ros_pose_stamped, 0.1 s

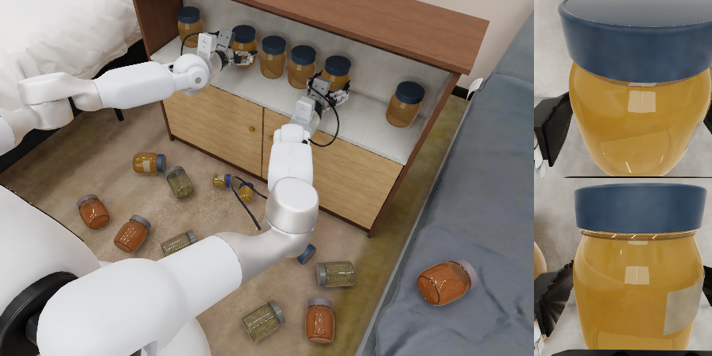R 905 -150 498, 100 2 8, 2 -100 0, 87. L 900 176 480, 96 1 -28, 1 -100 0, 87. Camera 6 -415 1171, 53 29 -80, 51 -86 3
right_pose: {position: {x: 0.9051, y: -0.1496, z: 0.4976}, orientation: {x: -0.679, y: -0.007, z: -0.735, w: 0.005}}
right_gripper: {position: 0.0867}
left_pose: {position: {x: 0.9002, y: 0.1763, z: 0.4802}, orientation: {x: -0.800, y: -0.003, z: -0.600, w: 0.003}}
left_gripper: {position: 0.0867}

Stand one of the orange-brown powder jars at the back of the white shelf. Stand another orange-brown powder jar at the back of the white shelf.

right_pose: {position: {x: 0.9052, y: -0.1494, z: 0.4974}, orientation: {x: -0.676, y: -0.006, z: -0.737, w: 0.005}}
right_gripper: {position: 0.1010}
left_pose: {position: {x: 0.9002, y: 0.1764, z: 0.4805}, orientation: {x: -0.800, y: -0.003, z: -0.600, w: 0.003}}
left_gripper: {position: 0.1010}
